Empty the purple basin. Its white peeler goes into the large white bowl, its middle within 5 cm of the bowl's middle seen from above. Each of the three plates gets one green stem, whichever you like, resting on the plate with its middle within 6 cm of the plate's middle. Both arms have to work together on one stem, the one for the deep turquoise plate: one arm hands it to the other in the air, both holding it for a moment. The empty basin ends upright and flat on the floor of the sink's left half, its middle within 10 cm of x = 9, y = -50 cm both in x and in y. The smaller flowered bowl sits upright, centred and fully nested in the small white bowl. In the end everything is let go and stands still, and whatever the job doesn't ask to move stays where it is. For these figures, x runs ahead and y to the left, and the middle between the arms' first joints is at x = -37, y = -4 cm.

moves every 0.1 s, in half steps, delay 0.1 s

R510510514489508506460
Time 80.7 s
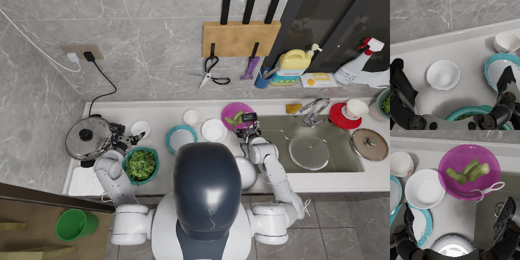C564 R561737369486555582599508512121e607745272 L417731372519531593598494482121e430757253

R522522528478518513460
R533530546469528519460e512462567
R540534555462532524460e537430573
R552534557458534522471
R556534556456536521487
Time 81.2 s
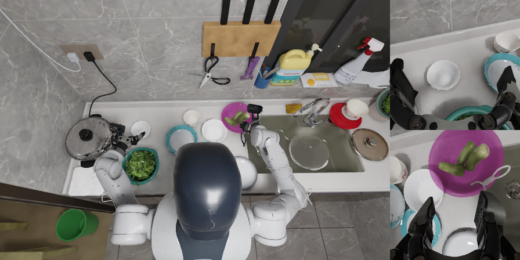C564 R566744377490574567596525486055e609736284 L417731372519531593598494482121e430757253

R553534547456536523500
R556534541458536522500
R555534533458536522500
R552536527456536523500
R554534519456538523500
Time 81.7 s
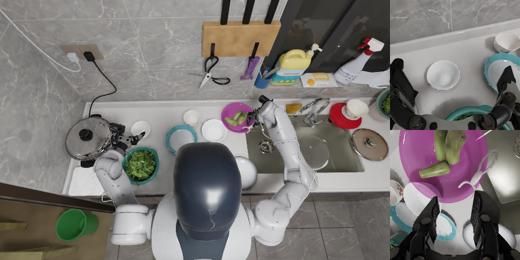C564 R576753387486593535578532446048e613717299 L417731372519531593598494482121e430757253

R550534514458540524500
R547530512460538520500
R541528509463534516500
R531518507474524510500
R525510506485516504500
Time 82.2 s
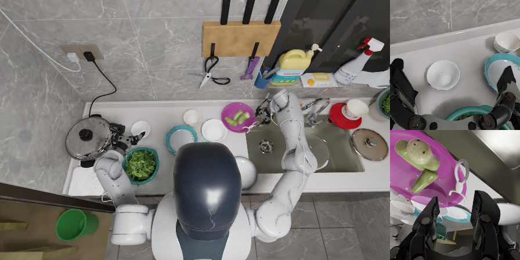C564 R586761391472596506552520417048e607702311 L417731372519531593598494482121e430757253

R510504504493506503500
R504500501
hold
hold
hold
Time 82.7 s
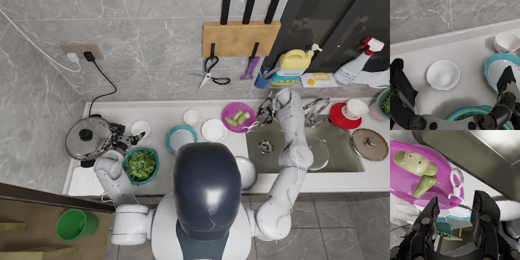C564 R588762391470595502548517414048e602699314 L417731372519531593598494482121e430757253

hold
R490520496500504500500
R485542495500506500500
R483552493
R485548495
R486536498e496506501
R488528498e495498503
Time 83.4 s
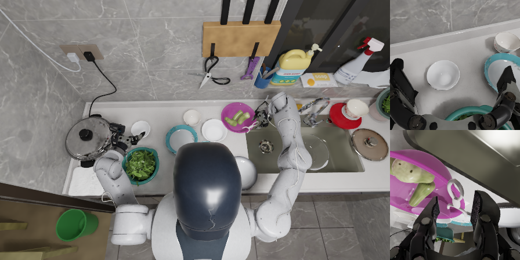C564 R584771391470595504545518413048e603703313 L417731372519531593598494482121e430757253

R504516499499500496460
R504506501500500498460
R502502502500500498467
R500500500500500500472
R500500500500500500472
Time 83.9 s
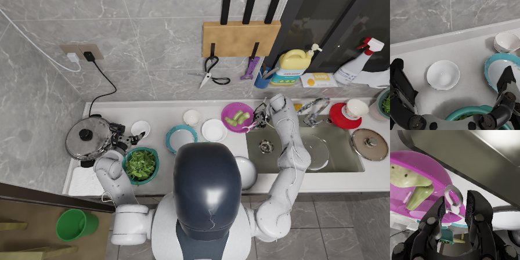C564 R584773391470595503545517413030e603702314 L417731372519531593598494482121e430757253

R502500500500500500472
R500476500
R498452500
R494450501
R492458501e508434499
R504480499e504454501
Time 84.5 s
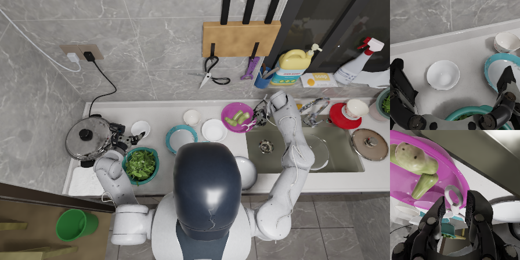C564 R581766391468595503545518412030e604697313 L417731372519531593598494482121e430757253

R514492500501500492490
R504500501
hold
hold
hold
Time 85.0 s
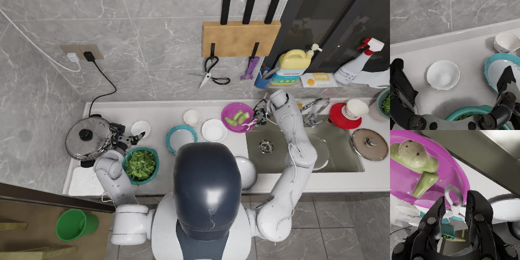C564 R581764391471596503545517412030e604691314 L417731372519531593598494482121e430757253

R468502499
R432502497
R400502492
R378502491
R368504489499496496490
R364504488
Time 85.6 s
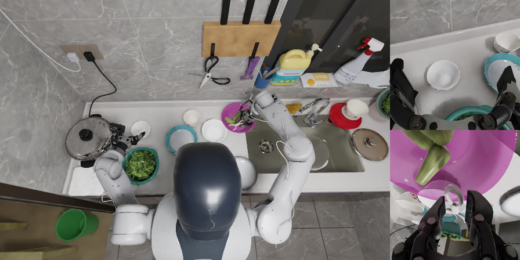C564 R558765390470595504543517411030e598681317 L417731372519531593598494482121e430757253

R362504490
R360504490
R400538492
R438574494
R476592496e461540516
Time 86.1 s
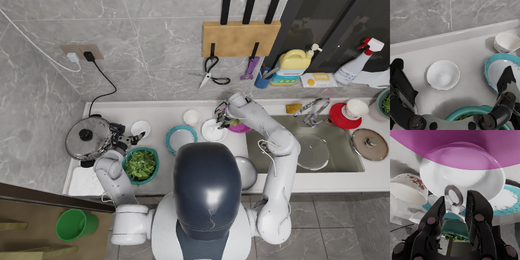C564 R529769388471596504545517412029e584679323 L417731372519531593598494482121e430757253

R490586496e464538512
R502568498
R500550498
R498526500
R500510500
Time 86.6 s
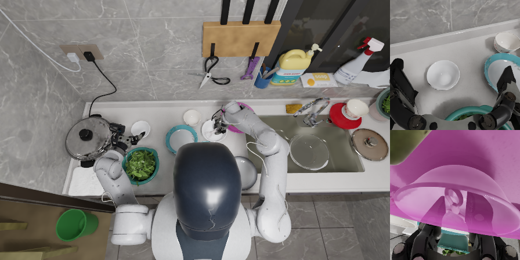C564 R527786388471596503545516412029e577688325 L417731372519531593598494482121e430757253

hold
hold
R498498502502498500518
R498494502502498500518
R498460500500500500514
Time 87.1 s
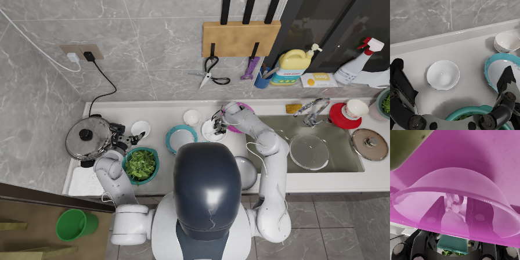C564 R526786388471596503545517412037e577687325 L417731372519531593598494482121e430757253

R500428500
R509400509516500488515e515406484
R518390511528500474515e512384474
R566428519539498462509
R604470531545498457500
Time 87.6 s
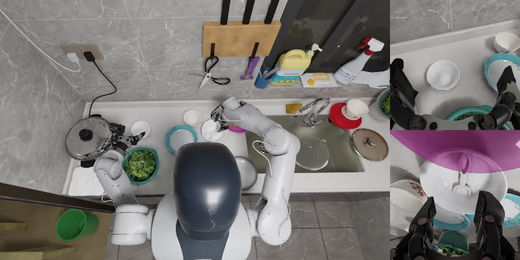C564 R530769390484597517547523415060e581671322 L417731372519531593598494482121e430757253

R629498529542502454500
R625498528541502456500
R615498527539500458500
R608500521537500459500
R571510513527500472500e518520503
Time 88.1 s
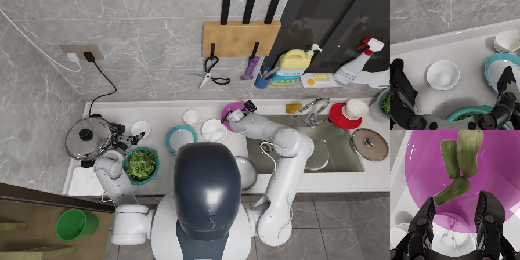C564 R561768400522581555559534426060e586663317 L417731372519531593598494482121e430757253

R538522502515500482500e513528508
R511518498505500493500
R499510496
hold
hold
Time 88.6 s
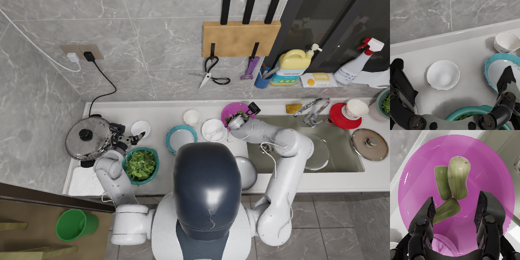C564 R569771401531572562563534430060e587667318 L417731372519531593598494482121e430757253

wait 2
R506526513500502500500
R514554525500504502500
R519564531
R521560536
R517544533
R514534525e497542508
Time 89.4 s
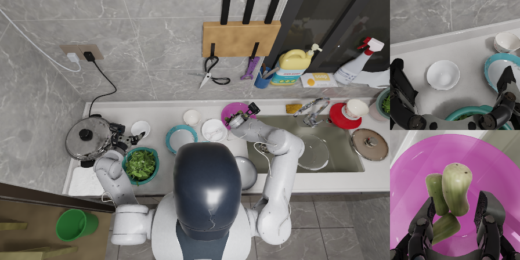C564 R572782408531572562561534429060e584676322 L417731372519531593598494482121e430757253

R508518513500500500460e504526503
R504508503500502500460
R500502500500500500460
R500502500500500500460
R497480491500500500460
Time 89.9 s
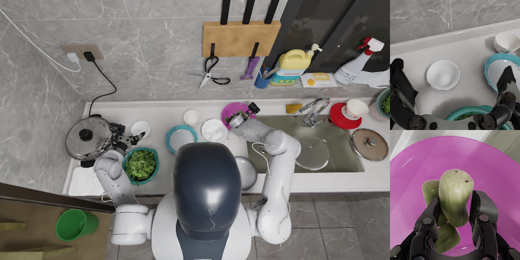C564 R574785411532572562561534429043e584680323 L417731372519531593598494482121e430757253

R493456483500500500460
R481436479
R471426479
R465426476
R463428476e524460477
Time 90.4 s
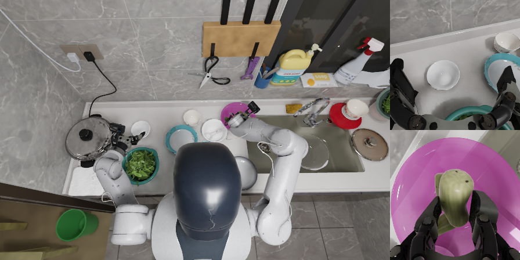C564 R570774405532572561561533428043e587672320 L417731372519531593598494482121e430757253

R471444481e521474483
R478460488
R491478494
R496490499
hold
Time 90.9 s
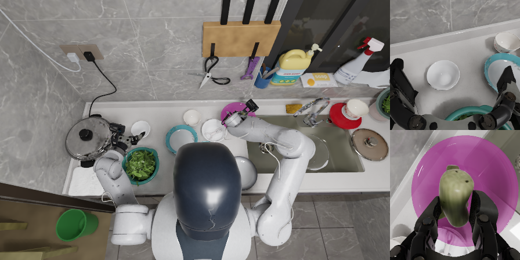C564 R564764401532572562562534429043e589666317 L417731372519531593598494482121e430757253

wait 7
R475500478495496507490
R453502454492494515490
R424502429486490522490
R409502412482486525490
R401500407482486525490
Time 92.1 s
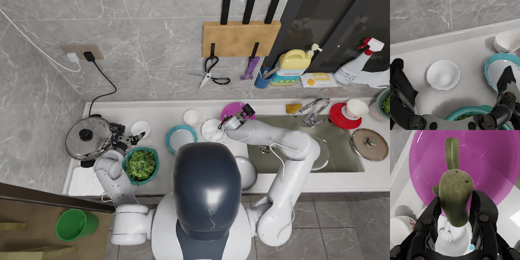C564 R553764390520580557561536429043e592664315 L417731372519531593598494482121e430757253

R401498407484486526490e530506487
R401506407483486528490e530518491
R404514406481486529490
R408534406479486527490
R411550411479486527490
